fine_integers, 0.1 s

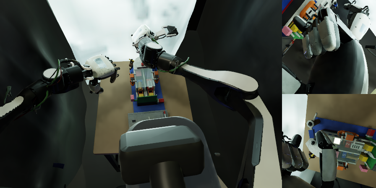R 616 -33 143, 7 4 -100, -93 -37 -8, 36, tips 43 103 67, 46 42 73, 22 75 5, 35 74 -9, 46 75 -28. L 445 165 126, -33 -41 -85, 66 -74 10, 42, tips 38 -107 74, 39 -40 76, 22 -73 14, 35 -74 -2, 50 -73 -16. Camera 22 43 765, 51 -3 -86, -4 -100 1
61594,-3331,14296,-25412,17233,-606,3577,4289,10336,6657,4580,4216,7284,2169,7454,506,3494,7438,-887,4623,7465,-2811,44527,16499,12550,26059,9477,-6795,4199,3820,-10713,7358,3915,-3994,7583,2187,-7317,1371,3549,-7393,-186,5045,-7316,-1606

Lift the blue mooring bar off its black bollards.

61606,-3298,14335,-25363,17280,-582,3236,4283,10389,6667,4581,4178,7294,2175,7455,512,3494,7438,-887,4623,7465,-2811,43797,16874,12527,26201,9364,-6560,4809,3826,-10672,7350,3915,-4018,7576,2192,-7317,1376,3549,-7393,-186,5047,-7316,-1604
